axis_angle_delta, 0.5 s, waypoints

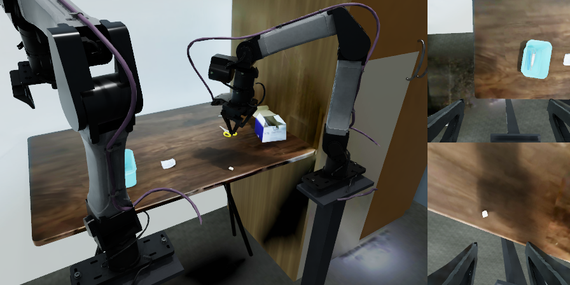R 238 -119 141, 16 1 -99, 40 -91 5, 49. L 272 353 308, 44 0 -90, -1 -100 0, 89. Camera -462 357 549, 76 -43 -48, -49 -87 0

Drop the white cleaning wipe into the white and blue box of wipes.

right position: -0.9 2.3 -6.7; rotation: 0.04 0.57 0.82 8.7; gripper: 4.3
left position: 0.0 0.0 0.0; gripper: 8.9
